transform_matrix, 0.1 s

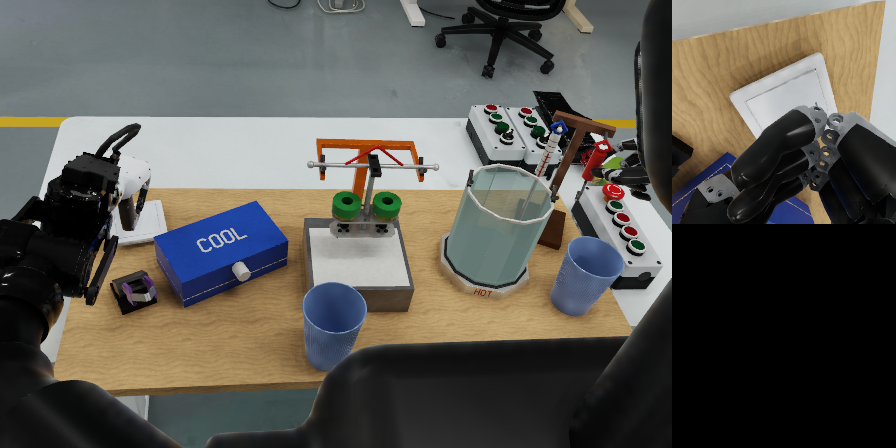R 545 -338 195, 55 80 -22, 83 -56 3, 16, tips -46 129 177, -52 172 196, -54 128 145, -73 134 134, -93 140 125. L 581 344 76, 18 -24 -95, 96 -17 22, 0, tips 35 119 188, 36 156 198, 41 122 149, 63 127 142, 84 130 134. Camera -116 200 742, 70 -16 -70, -12 -99 10
right matrix: 0.098 0.827 0.554 0.545 0.195 -0.562 0.804 -0.338 0.976 0.029 -0.217 0.195; gripper: 0.016; thumb: -0.046 0.129 0.177; index: -0.052 0.172 0.196; middle: -0.054 0.128 0.145; ring: -0.073 0.134 0.134; little: -0.093 0.140 0.125
left matrix: 0.217 0.960 0.177 0.581 0.955 -0.172 -0.241 0.344 -0.201 0.222 -0.954 0.076; gripper: 0.000; thumb: 0.035 0.119 0.188; index: 0.036 0.156 0.198; middle: 0.041 0.122 0.149; ring: 0.063 0.127 0.142; little: 0.084 0.130 0.134

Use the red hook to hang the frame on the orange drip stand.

right matrix: 0.102 0.827 0.553 0.546 0.195 -0.562 0.804 -0.341 0.975 0.026 -0.219 0.194; gripper: 0.000; index: -0.052 0.171 0.196
left matrix: 0.217 0.960 0.177 0.581 0.955 -0.172 -0.240 0.345 -0.200 0.222 -0.954 0.076
